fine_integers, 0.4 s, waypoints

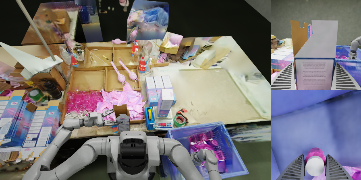R 16 -516 -123, 0 2 -100, 100 -9 0, 55. L 267 118 284, 28 -94 -18, -96 -29 1, 100. Camera -173 9 1280, 56 -2 -82, 0 -100 3
1591,-51596,-12306,-23077,-21133,-233,5521,26661,11785,28414,15717,-11614,13074,10039

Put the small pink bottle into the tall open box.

10696,-47521,-2577,-23323,-21325,-3810,4430,26666,11786,28425,15720,-11614,13093,9030
